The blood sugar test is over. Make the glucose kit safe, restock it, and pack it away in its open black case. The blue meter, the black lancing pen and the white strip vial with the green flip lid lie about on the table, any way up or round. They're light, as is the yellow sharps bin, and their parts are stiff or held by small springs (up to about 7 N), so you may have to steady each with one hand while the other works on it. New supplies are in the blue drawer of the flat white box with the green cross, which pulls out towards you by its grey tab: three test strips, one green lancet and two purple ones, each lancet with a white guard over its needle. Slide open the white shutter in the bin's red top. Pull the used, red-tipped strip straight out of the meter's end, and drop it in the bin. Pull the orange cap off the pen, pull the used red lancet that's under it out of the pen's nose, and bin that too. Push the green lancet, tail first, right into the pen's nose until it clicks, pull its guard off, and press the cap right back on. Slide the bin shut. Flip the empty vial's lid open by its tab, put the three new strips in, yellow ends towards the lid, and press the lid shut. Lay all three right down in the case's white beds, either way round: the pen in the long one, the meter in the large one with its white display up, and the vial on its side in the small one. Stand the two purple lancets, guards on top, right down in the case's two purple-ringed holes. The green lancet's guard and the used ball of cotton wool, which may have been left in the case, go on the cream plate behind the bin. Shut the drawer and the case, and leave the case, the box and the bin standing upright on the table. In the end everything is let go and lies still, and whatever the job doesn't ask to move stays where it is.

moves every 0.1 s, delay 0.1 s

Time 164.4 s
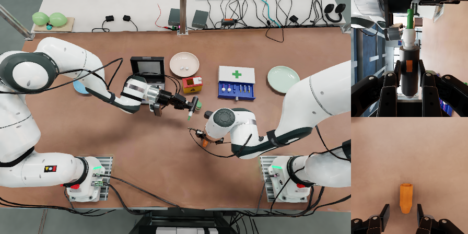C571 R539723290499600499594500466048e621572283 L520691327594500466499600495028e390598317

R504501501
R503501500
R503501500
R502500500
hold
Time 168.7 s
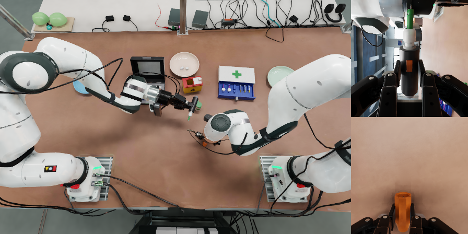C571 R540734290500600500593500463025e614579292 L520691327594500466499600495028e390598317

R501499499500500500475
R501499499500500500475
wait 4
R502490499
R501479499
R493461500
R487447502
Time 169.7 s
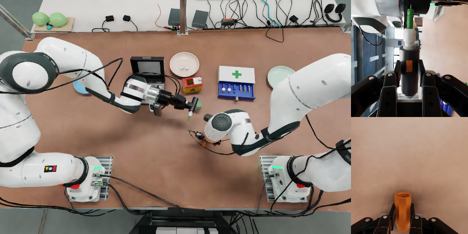C571 R539730289499600499593500463025e616577289 L520691327594500466499600495028e390598317

R471438504500500499490
R457436505
R444436506499499500490
R434436505497500501490
R434439503495500502490
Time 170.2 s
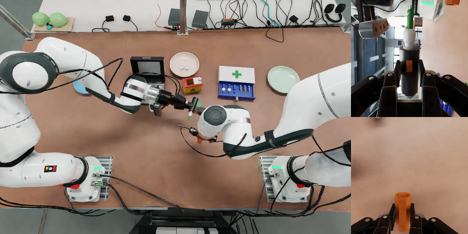C571 R526708291500600502594500465025e620571280 L520691327594500466499600495028e390598317

R436443502493500502490
R449456505492500502490
R460468508491501502490
R474483510490501502490
R485494511490501501490
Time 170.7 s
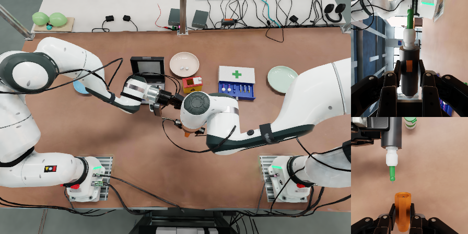C571 R511691297499600504594502467025e619571280 L520691327594500466499600495028e390598317

R489500506490501501490
R490502501491502501490
R489501498492502501490
R489500496492502501490
R489499497493502501490
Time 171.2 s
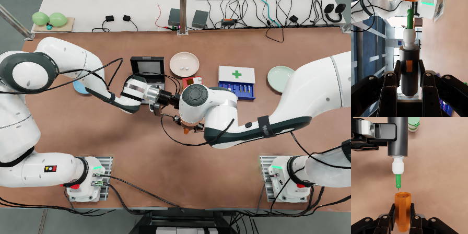C571 R512692299499600501594501466025e619572283 L520691327594500466499600495028e390598317

R489499497493502501490
R490500497494501501490
R492501497495500501490
R495502497497500500490
R498501498
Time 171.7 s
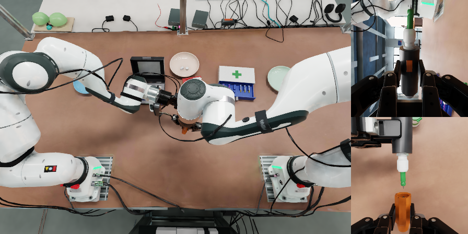C571 R509692298498600495594500465025e618574285 L520691327594500466499600495028e390598317

hold
hold
R502498501
R502498501
R502498502
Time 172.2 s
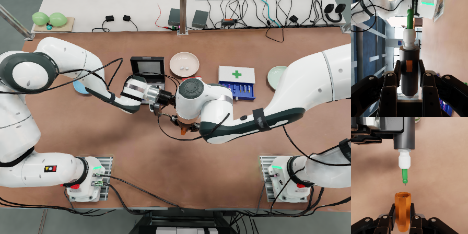C571 R508692298498600495594500466025e618574286 L520691327594500466499600495028e390598317

R502498502
R502498502
R502498502
R502498502
R502499502
R502499502
R502500501
R502501500
R502502499
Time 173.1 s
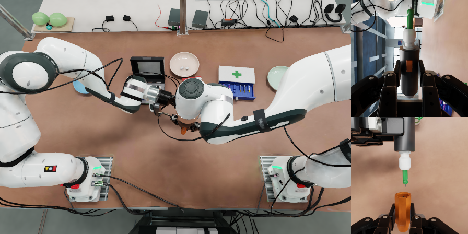C571 R509691298499600496594500466025e618574286 L520691327594500466499600495028e390598317

R501502499
R501502499
R501502499
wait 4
R500500504
R502499508
R503499513
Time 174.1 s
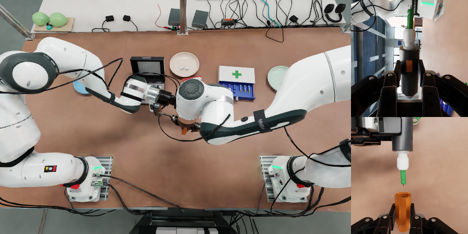C571 R509692298499600496594499465025e618574286 L520691327594500466499600495028e390598317

R505499516
R505500518
R505500518
R505500519499497501490
R505499519499497501490
